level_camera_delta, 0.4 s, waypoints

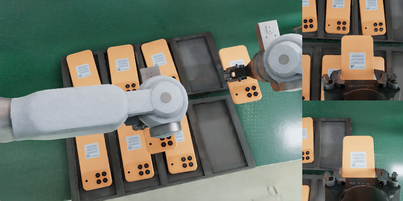R 237 918 397, -7 95 31, 98 1 20, 77. L 13 928 268, -1 98 18, 98 -3 21, 77. Camera 1022, 0 94 33, 100 0 0

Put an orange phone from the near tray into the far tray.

R522489570503503500459 L619523487499497497459
